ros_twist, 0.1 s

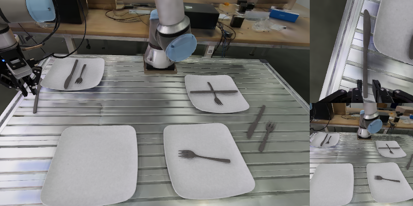R 280 -481 61, 0 0 -100, -28 96 0, 22. Camera 748 -104 483, -70 10 -71, 6 100 7

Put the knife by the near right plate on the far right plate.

twist: {linear: {x: -0.011, y: 0.003, z: -0.002}, angular: {x: 0.00, y: 0.00, z: 0.00}}
gripper: {position: 0.022}
